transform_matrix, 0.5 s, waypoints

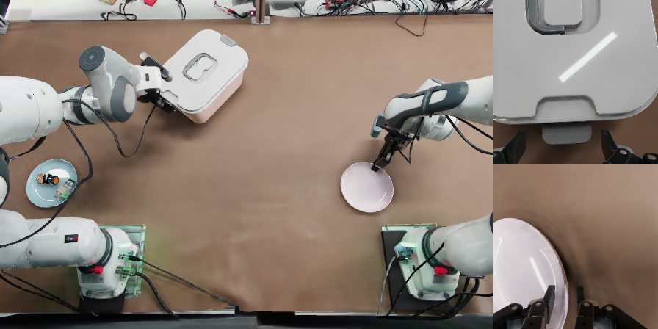R 290 -414 22, -40 23 -88, 76 -45 -47, 26. L 481 342 153, 22 -19 -96, -66 -75 0, 81. Camera -46 37 1051, 32 2 -95, 0 -100 -2
right matrix: 0.507 0.761 -0.405 0.290 0.862 -0.450 0.233 -0.414 -0.005 -0.467 -0.884 0.022; gripper: 0.026
left matrix: 0.719 -0.660 0.218 0.481 -0.631 -0.752 -0.192 0.342 0.291 0.001 -0.957 0.153; gripper: 0.081

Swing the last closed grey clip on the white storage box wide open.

right matrix: 0.508 0.761 -0.404 0.290 0.862 -0.451 0.234 -0.414 -0.004 -0.467 -0.884 0.022; gripper: 0.027
left matrix: 0.718 -0.659 0.223 0.481 -0.628 -0.752 -0.199 0.342 0.299 0.003 -0.954 0.198; gripper: 0.083
